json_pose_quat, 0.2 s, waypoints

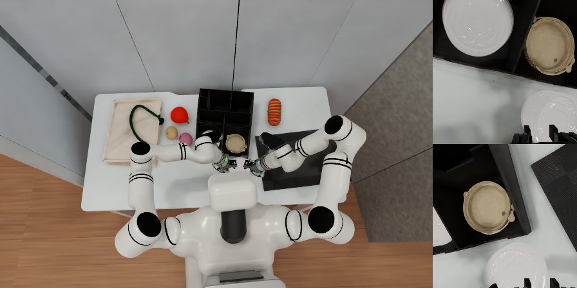R 273 -106 74, 11 27 -96, -36 -88 -29, 29. L 283 -21 72, 3 -29 -96, 10 -95 30, 30. Camera -40 37 1278, 34 0 -94, -4 -100 -1
{"right": {"position": [0.273, -0.106, 0.074], "rotation": [0.144, -0.970, 0.192, -0.030], "gripper": 0.029}, "left": {"position": [0.283, -0.021, 0.072], "rotation": [0.149, 0.987, 0.054, 0.009], "gripper": 0.030}}

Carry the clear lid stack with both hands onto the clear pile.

{"right": {"position": [0.272, -0.106, 0.064], "rotation": [0.144, -0.970, 0.192, -0.029]}, "left": {"position": [0.281, -0.022, 0.062], "rotation": [0.149, 0.987, 0.054, 0.007], "gripper": 0.029}}
